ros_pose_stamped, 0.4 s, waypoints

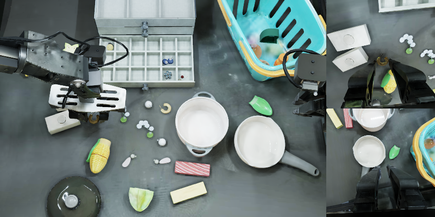R 23 -273 146, 7 45 -89, 99 -16 0, 11. L 38 146 37, 1 2 -100, -4 -100 -2, 24. Camera -254 -2 850, 36 -1 -93, 0 -100 1
right_pose: {position: {x: 0.0235, y: -0.2730, z: 0.1464}, orientation: {x: -0.740, y: -0.630, z: -0.179, w: 0.152}}
right_gripper: {position: 0.0112}
left_pose: {position: {x: 0.0378, y: 0.1461, z: 0.0367}, orientation: {x: -1.000, y: 0.021, z: -0.003, w: 0.011}}
left_gripper: {position: 0.0239}

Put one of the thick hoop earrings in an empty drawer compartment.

right_pose: {position: {x: 0.0235, y: -0.2731, z: 0.1461}, orientation: {x: -0.740, y: -0.631, z: -0.179, w: 0.152}}
right_gripper: {position: 0.0106}
left_pose: {position: {x: 0.0401, y: 0.1429, z: 0.0398}, orientation: {x: -1.000, y: 0.021, z: -0.003, w: 0.006}}
left_gripper: {position: 0.0000}
